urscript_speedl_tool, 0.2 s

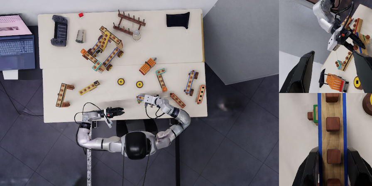R 68 1435 17, -49 87 11, 23 1 97, 31. L -105 1279 -54, 99 3 14, 3 92 -39, 50. Camera 1505, 0 100 5, 100 0 0

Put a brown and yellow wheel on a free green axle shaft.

speedl(in_tool([-0.001, -0.016, 0.003, 0.00, 0.00, 0.00]), a=5) # right
rq_move(255) # right
speedl(in_tool([0.000, 0.000, 0.000, 0.00, 0.00, 0.00]), a=5) # left
rq_move(96) # left
